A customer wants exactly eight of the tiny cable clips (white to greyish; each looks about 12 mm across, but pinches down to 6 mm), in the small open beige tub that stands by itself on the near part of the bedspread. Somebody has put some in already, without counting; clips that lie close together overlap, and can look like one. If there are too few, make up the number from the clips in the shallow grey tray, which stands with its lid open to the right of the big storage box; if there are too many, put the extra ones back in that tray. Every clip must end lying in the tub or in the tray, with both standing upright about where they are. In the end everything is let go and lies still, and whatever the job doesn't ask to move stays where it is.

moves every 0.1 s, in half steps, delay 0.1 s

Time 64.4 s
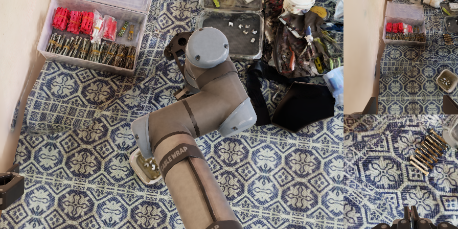C576 R512771325500600500585500552006 L427680276508588547599499486087

R401516319
R413520337
R422522354
R435522378
R444520396
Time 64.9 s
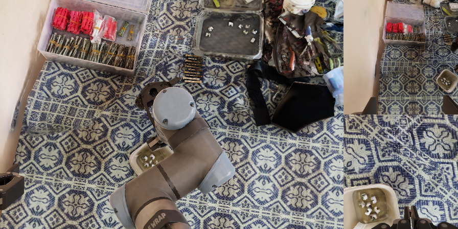C576 R497774299500600500585500552006 L427680276508588547599499486087

R457516423
R467514441
R479510463
R486506478
R492504487
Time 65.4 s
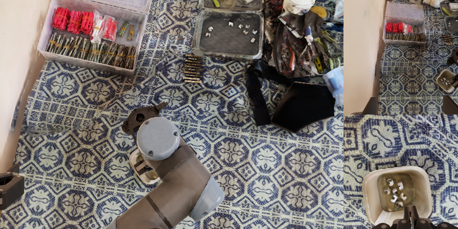C576 R491776288500600500585500552006 L427680276508588547599499486087

R495502495
R497500496
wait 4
R496508511
R489516518
R485532527
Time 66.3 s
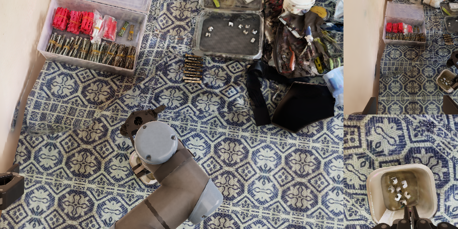C576 R490776286500600500585500552006 L427680276508588547599499486087

R484546532
R487552527
R492554520
R496546511
R497538507
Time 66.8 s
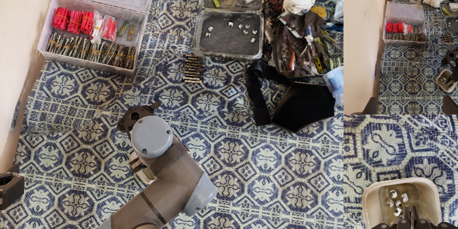C576 R488782290500600500585500552006 L427680276508588547599499486087

R499526504500498500514
R500518502500498500509
R502494500500500498509
R502472500500500498509
R503428495500500498540
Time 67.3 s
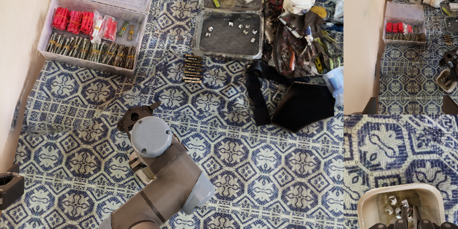C576 R488785291500600500585500553014 L427680276508588547599499486087

R502388491500500500540
R505368475500500500540
R508362458500500500540
R510376447500500500535
R511394441500500500521
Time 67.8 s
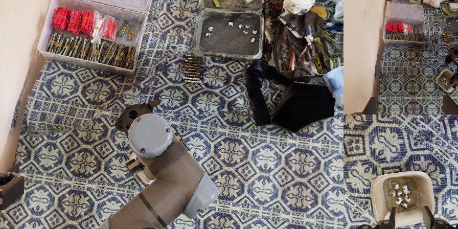C576 R488770288500600500585500553046 L427680276508588547599499486087

R512420447500500500507
R510442455500500500506
R506462468
R505478481
R502490489
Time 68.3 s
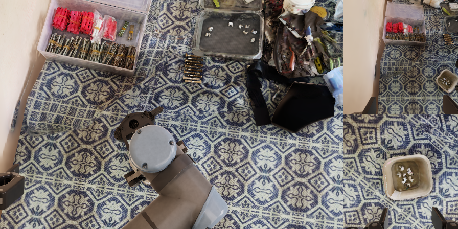C576 R490758281500600500585500553060 L427680276508588547599499486087

R503496493
R501498496
hold
hold
hold
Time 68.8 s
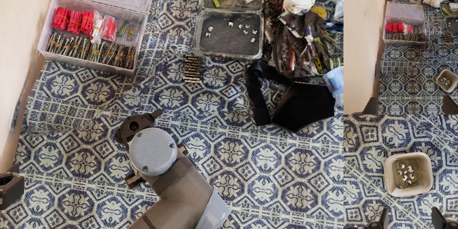C576 R490757280500600500585500553061 L427680276508588547599499486087

hold
hold
hold
hold
hold
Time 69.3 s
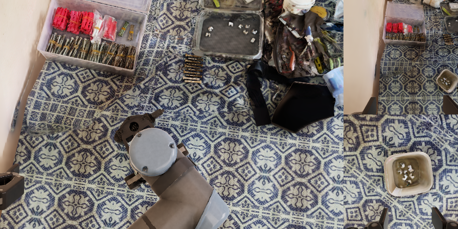C576 R490757280500600500585500553061 L427680276508588547599499486087

hold
hold
hold
hold
hold
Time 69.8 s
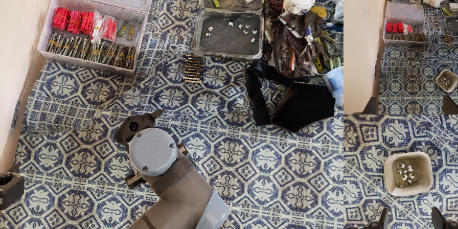C576 R490757280500600500585500553061 L427680276508588547599499486087

done
